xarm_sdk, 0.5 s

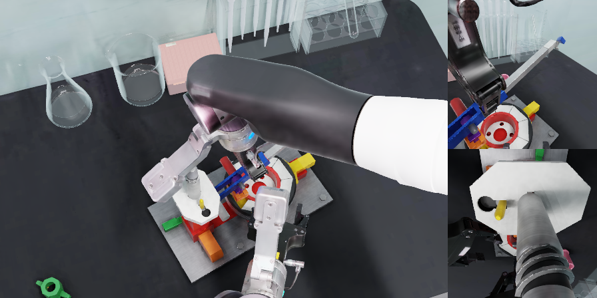R 495 -47 154, 5 -16 -99, 95 32 -1, 18. L 432 -87 93, 77 -40 -49, -41 -91 10, 48. Camera 93 86 1089, 42 -10 -90, -23 -97 0
right.set_servo_cartesian([495.5, -47.4, 154.1, -179.7, 9.9, 108.4])
right.set_gripper_position(224)
left.set_servo_cartesian([432.3, -87.0, 92.6, 167.9, -60.0, -13.6])
left.set_gripper_position(586)

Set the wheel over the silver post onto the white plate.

right.set_servo_cartesian([495.6, -47.5, 153.9, -179.7, 9.8, 108.4])
right.set_gripper_position(0)
left.set_servo_cartesian([458.8, -99.6, 89.4, 180.0, -55.2, -20.3])
left.set_gripper_position(594)
